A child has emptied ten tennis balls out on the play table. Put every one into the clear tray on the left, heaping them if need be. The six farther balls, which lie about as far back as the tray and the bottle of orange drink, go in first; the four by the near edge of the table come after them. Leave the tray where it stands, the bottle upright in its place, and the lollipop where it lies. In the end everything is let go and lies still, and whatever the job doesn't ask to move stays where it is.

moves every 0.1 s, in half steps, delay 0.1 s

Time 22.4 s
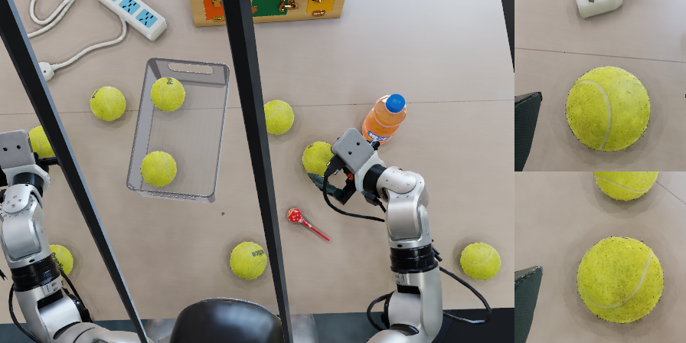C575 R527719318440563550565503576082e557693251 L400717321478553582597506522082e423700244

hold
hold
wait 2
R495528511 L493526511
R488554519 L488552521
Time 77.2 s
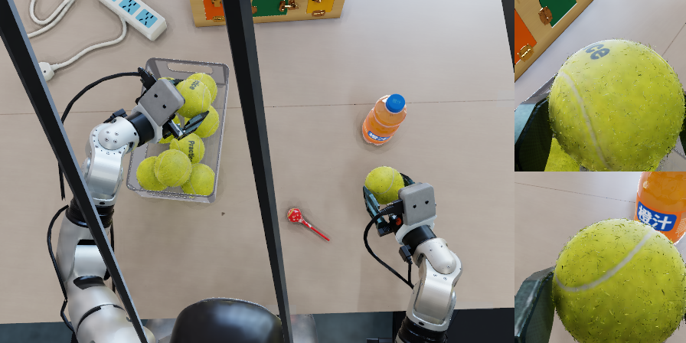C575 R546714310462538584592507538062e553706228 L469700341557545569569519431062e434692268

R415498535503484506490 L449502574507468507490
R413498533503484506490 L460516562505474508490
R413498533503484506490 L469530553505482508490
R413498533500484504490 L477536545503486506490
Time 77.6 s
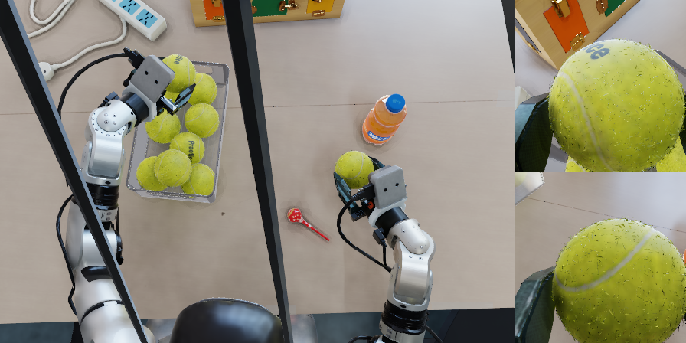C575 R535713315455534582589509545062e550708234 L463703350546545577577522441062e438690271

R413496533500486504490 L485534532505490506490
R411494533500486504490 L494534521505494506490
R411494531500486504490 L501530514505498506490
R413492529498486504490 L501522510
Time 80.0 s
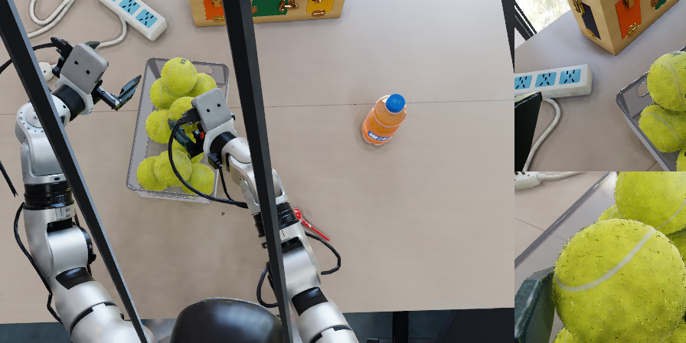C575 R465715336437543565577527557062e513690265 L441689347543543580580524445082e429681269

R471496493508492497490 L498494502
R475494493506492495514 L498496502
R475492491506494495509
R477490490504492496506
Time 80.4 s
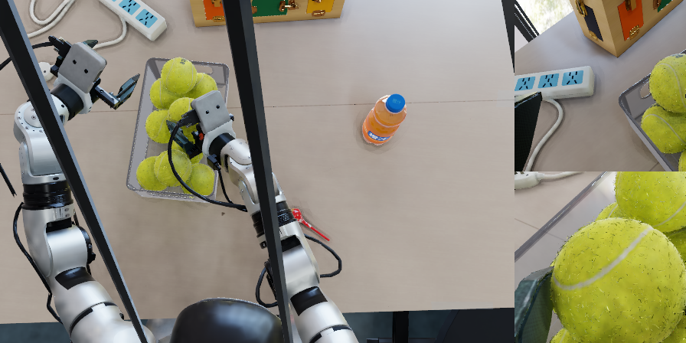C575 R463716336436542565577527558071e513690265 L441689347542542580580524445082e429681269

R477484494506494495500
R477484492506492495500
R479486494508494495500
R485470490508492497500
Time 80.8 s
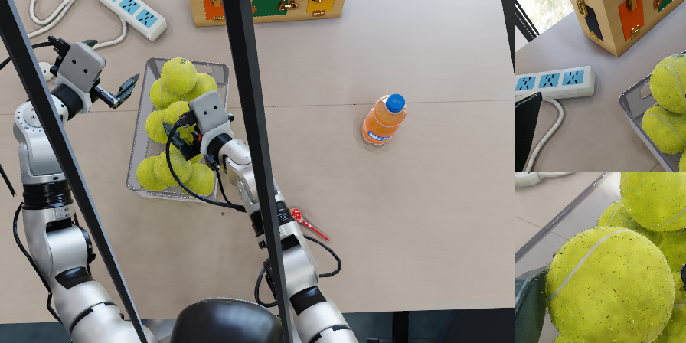C575 R462715336436542564576527559071e513690265 L441689347542542580580524445082e429681269

R493452491510490501500
R506434485513488505512
R520428482513486507512
R518432482511488507506
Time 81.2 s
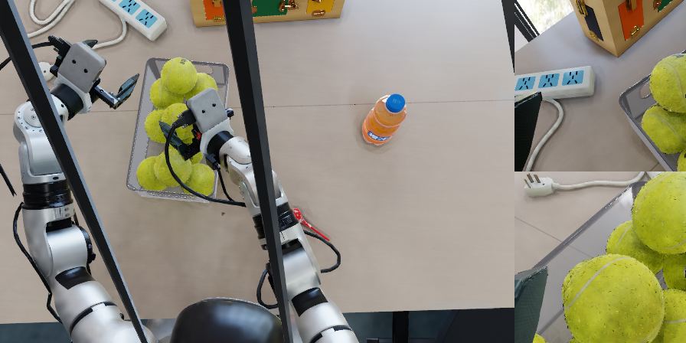C575 R464706335432536564573523564082e515692264 L441689347542542580580524445082e429681269

R526434477513486509500
R535440472515484510500
R534452474513486509500
R533454470513486509500
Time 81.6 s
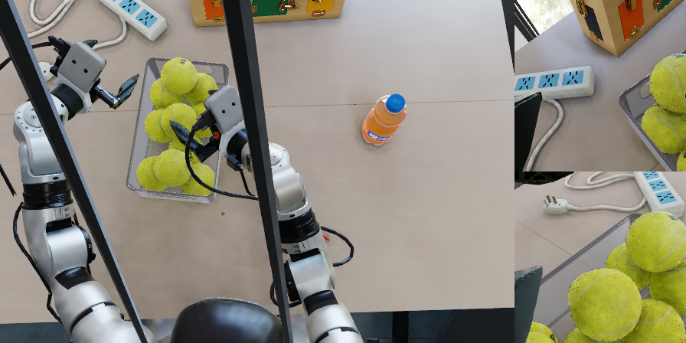C575 R471695331426527561567520572082e522695263 L441689347542542580580524445082e429681269

R543454467513486509500
R553454466515486508500
R551454465513488509500
R545460467509490509500
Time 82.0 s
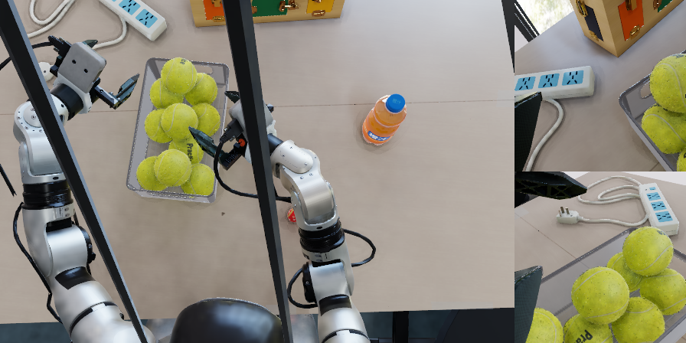C575 R479688327422520559562516577082e528697262 L441689347542542580580524445082e429681269

R539468470507494507500
R534474476505494506500
R528480481502496504500
R525484485
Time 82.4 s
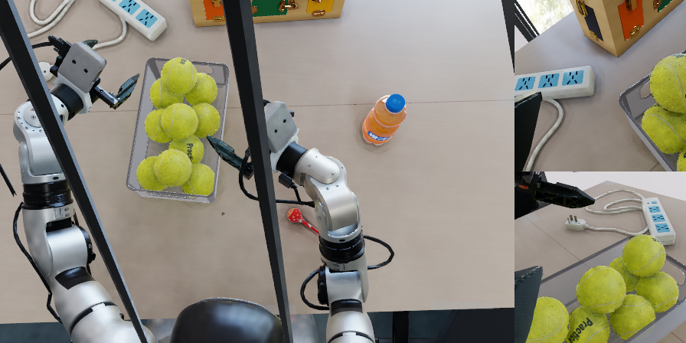C575 R486683323419516557559514580082e533698261 L441689347542542580580524445082e429681269

R519488488500498504500
R517492490
R517494490
R517492490500498504500
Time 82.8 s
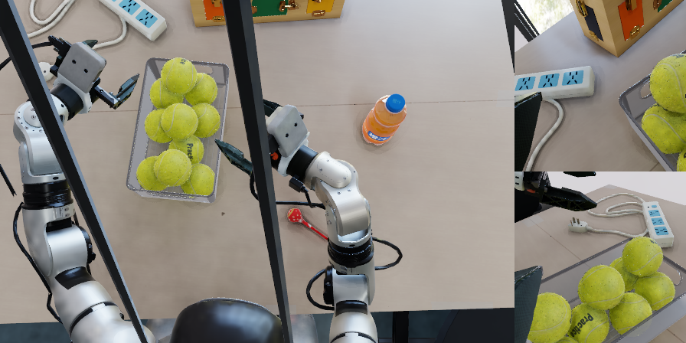C575 R488682321419515556558514580082e535698260 L441689347542542580580524445082e429681269

R517492492
R515494494
R510498497
R506500497
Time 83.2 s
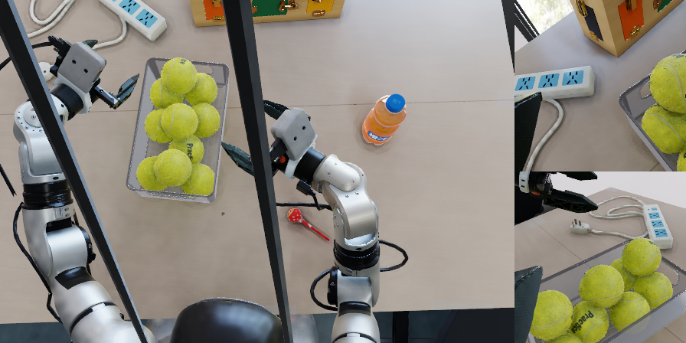C575 R490680320418514556557514581082e537698260 L441689347542542580580524445082e429681269

R504502500
R504500500
R504500502
R504502502
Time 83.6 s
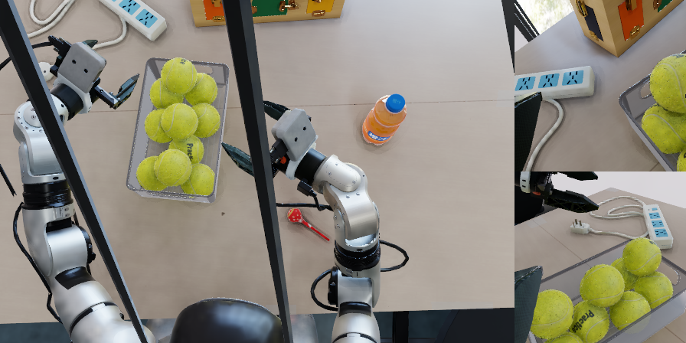C575 R490680319418514556557514581082e537698260 L441689347542542580580524445082e429681269

hold
hold
hold
hold
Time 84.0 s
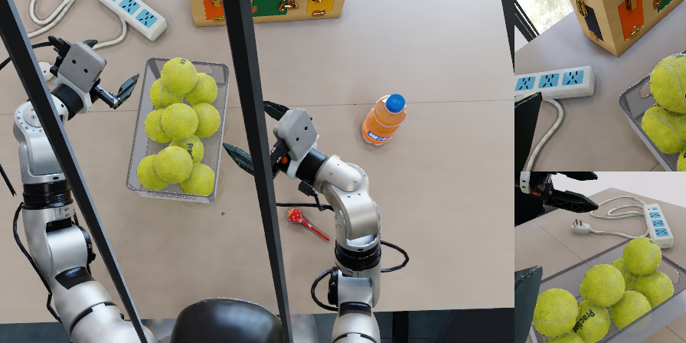C575 R490680320418514556557515581082e537698260 L441689347542542580580524445082e429681269

hold
hold
hold
hold
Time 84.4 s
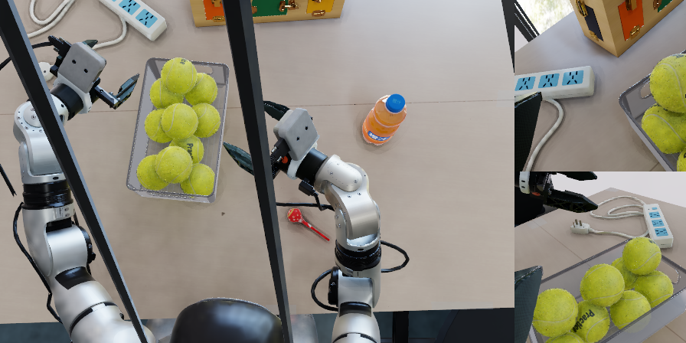C575 R491680320418513556557515581082e537698260 L441689347542542580580524445082e429681269

hold
hold
hold
hold
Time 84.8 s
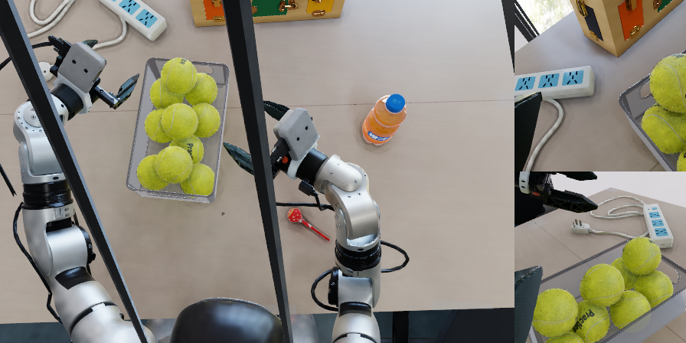C575 R491680320418513556557515581082e537698260 L441689347542542580580524445082e429681269

hold
hold
hold
hold
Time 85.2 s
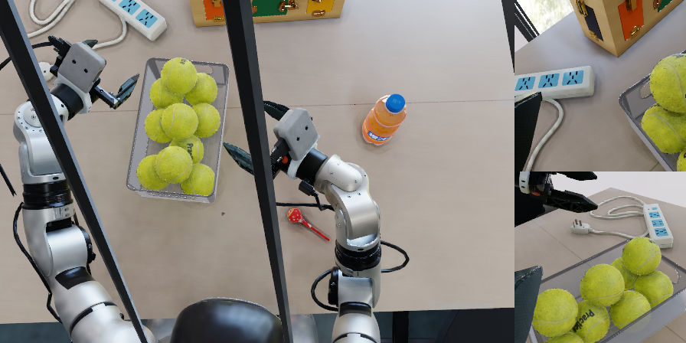C575 R491680320418513556557515581082e537698260 L441689347542542580580524445082e429681269

done
